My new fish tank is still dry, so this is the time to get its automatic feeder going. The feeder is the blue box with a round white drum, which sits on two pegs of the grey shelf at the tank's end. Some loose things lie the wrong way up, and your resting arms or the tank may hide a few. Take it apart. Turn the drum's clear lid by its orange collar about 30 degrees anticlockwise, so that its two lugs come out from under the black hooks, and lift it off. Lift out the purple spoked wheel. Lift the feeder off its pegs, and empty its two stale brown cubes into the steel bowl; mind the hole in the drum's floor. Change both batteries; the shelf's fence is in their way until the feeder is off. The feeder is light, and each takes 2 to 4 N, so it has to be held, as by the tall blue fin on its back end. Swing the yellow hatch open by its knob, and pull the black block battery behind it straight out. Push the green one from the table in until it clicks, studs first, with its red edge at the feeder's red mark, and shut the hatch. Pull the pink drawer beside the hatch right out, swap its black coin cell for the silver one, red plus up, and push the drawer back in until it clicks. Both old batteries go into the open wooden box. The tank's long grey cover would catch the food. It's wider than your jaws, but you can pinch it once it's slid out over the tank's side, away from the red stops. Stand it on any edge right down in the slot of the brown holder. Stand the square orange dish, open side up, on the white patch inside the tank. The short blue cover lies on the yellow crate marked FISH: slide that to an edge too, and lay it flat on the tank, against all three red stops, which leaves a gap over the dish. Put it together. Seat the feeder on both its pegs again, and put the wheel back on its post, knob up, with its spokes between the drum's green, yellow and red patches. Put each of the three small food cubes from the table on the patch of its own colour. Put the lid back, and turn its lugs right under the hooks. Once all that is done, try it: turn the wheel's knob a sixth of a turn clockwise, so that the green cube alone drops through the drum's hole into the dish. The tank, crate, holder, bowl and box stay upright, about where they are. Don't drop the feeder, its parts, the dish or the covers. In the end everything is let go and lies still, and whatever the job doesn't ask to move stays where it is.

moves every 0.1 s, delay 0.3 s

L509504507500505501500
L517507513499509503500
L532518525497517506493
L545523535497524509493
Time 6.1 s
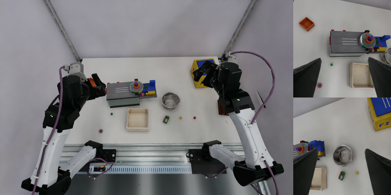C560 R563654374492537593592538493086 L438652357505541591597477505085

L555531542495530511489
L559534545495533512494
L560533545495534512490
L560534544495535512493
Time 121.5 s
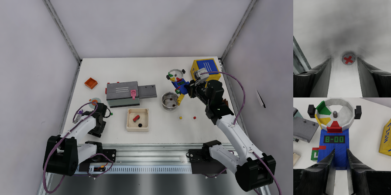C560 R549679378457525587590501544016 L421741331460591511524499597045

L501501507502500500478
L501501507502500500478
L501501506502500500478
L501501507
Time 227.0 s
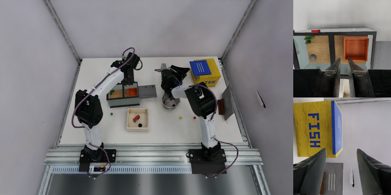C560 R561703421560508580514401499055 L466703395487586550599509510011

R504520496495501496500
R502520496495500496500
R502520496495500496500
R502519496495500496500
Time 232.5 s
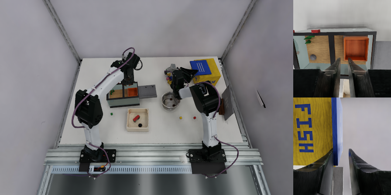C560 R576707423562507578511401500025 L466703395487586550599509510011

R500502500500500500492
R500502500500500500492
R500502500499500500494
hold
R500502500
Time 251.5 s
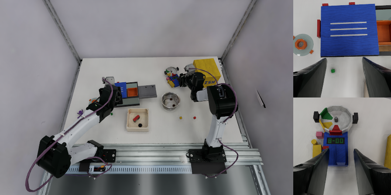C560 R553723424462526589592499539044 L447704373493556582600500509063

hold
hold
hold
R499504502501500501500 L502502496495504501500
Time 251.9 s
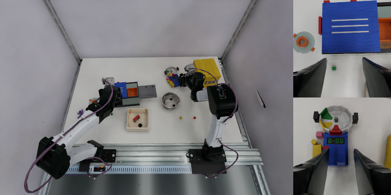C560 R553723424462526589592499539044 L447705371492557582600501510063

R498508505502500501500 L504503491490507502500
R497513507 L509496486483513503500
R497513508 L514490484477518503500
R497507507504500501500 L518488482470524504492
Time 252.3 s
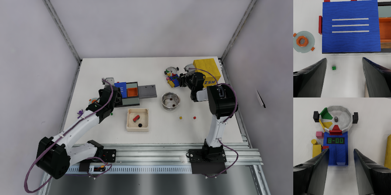C560 R553724424462526589592499539044 L447705371492558581600501510063

R496501507504500501500 L519490479465528505492
R496498506504500501500 L521498483463530506485
R496498506504500501500 L524504486463532506490
R498498504503500501500 L524517503472526505486
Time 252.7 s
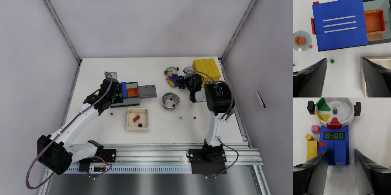C560 R553731425462528588592500539044 L452697370501569572600502496059

R498497503503500501500 L521525518480519504492
R498498501 L514526520488512502495
R497498501 L510521521493508500500
R497498501 L507514516497505499500
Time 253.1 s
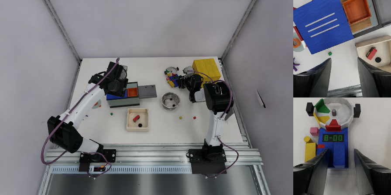C560 R553731426462527589592500539044 L459695372511586549596503473043

R497498501 L507508515499504498500
R498498501 L507507514500504498500
R499498501 L506507513500504498500
R499498500 L505506510500504498500
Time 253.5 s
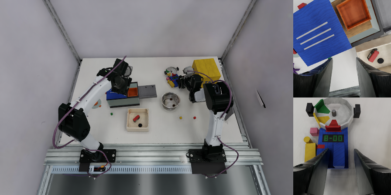C560 R553731427462526589592499539044 L462701377511590541595503468040

L504504508500503498500
L504503507500503497500
L503502507500503497500
L503503506499503498500
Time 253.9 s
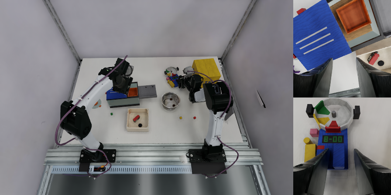C560 R552731427462525589592499539044 L463703379511591541594503467040

L502502504
L502501501
hold
hold
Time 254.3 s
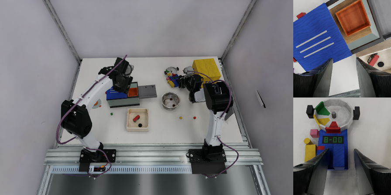C560 R552731427462525589592499539044 L463703381513590541594502466040

hold
hold
R499500499499500500488 L502501508500499500485
R499500499499500500488 L505502517499500500485
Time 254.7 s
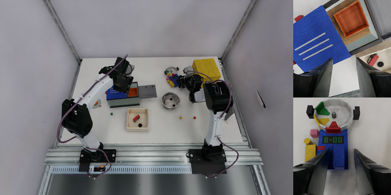C560 R552731427462525589592500539044 L464703381514591540593501464040

R500501499499500500482 L509504527499500499473
R500501499499500500489 L509507528498500499482
R501500499500500500492 L507507520498500500488
R501500500500500500489 L505508515499500500495
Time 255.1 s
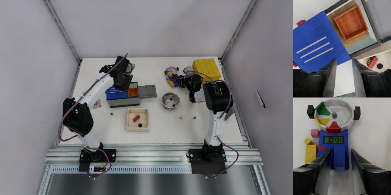C560 R552731427462525589592500539030 L465703386515590541593501464021

R501501499499500500489 L504509511
R501500500500500500492 L503510509
R501501500 L503510509499500500505
R501501500500500500484 L502509507
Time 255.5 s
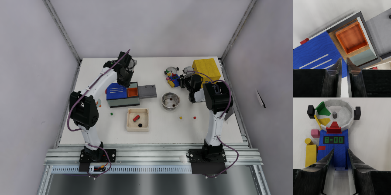C560 R552731427462525589592500539018 L467705392515590540594500465003

R501500500500500500484 L501508505
R501500500500500500485 L501509502
L501509501
L499512498
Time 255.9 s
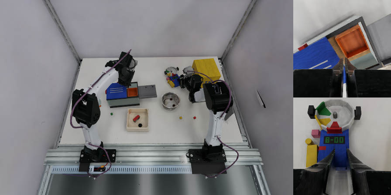C560 R552731427462525589592500539016 L468707394515591540593500465000

L498516495
L497516494497500501500
L497513494497500501500
L498509495
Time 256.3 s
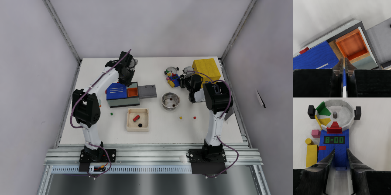C560 R552731427462525589592500539016 L468707395516589542593500465000

L498508495
L498509495
L498509495497500501500
L498508495
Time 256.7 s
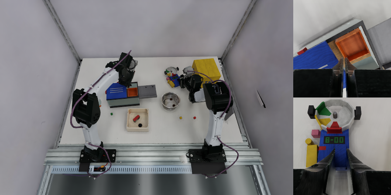C560 R552731427462525589592500539016 L468709395516590541593500464000

L499505497
L499504497
L499503498
L499503498
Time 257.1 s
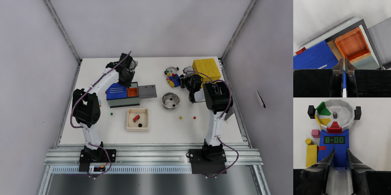C560 R552731427462525589592500539016 L468710394516590540593499464000

L500502499
hold
L496501500
L492500501
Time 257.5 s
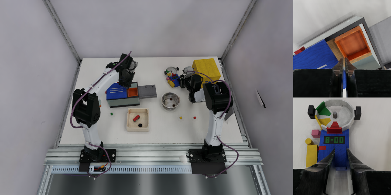C560 R552731427462525589592500539016 L468711394516591539593499464000

L490499501
L489499500
L494498499
L494498499
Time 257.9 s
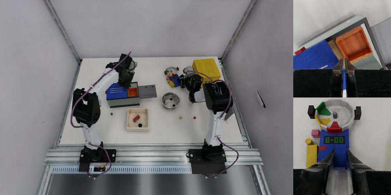C560 R552731427462525589592500539016 L467712394515591539594499465000

L494497499
L494497499
L495492496500499503505
L497487493499499503505
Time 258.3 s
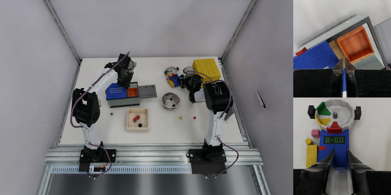C560 R552731427462525589592500539016 L466712394517591538593498464000

L498479493499499503513
L500472493499499502513
L499469495500499503523
L498470496501499502515
L499473498501499502518
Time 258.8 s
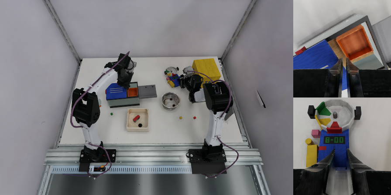C560 R552731427462525589592500539016 L466711394517591537593497464008

L500475499502499501509
L501477500503499501511
L501481501503499500506
L501484501
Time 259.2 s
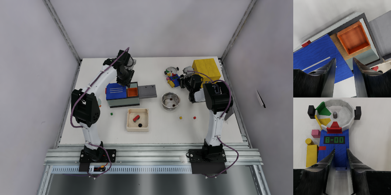C560 R552731427462525589592500539016 L466705393516592537593498464031

L501484502
L502485502
L502487502
L502487501
